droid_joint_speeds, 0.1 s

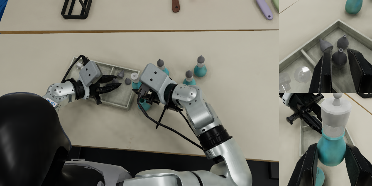R joints -23 -48 12 -18 35 27 42, 283 -71 87, 41 83 -37, 90 -44 -1, 30. L joints -37 31 -24 -6 -18 35 -34, 321 11 35, 43 -75 -50, -87 -50 1, 19. Camera -8 -203 742, 37 18 -91, 4 -98 -18

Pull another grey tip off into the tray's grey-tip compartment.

[0.00, 0.00, 0.00, 0.00, 0.00, 0.00, 0.00, 1.00, -0.01, -0.01, -0.01, 0.01, 0.01, -0.01, 0.00, 0.60]
